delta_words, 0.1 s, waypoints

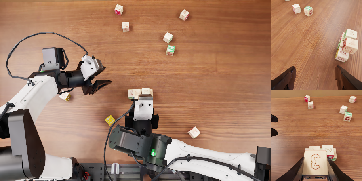R 6 656 167, -6 46 88, 100 5 4, 30. L -120 685 276, 79 52 31, 39 -4 -92, 59. Camera 787, -1 95 30, 100 1 0

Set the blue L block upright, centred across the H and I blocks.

R right 5 down 14 near 1 tipaway 2 tipright 4 close 30 L left 1 up 5 away 3 tipaway 1 close 1
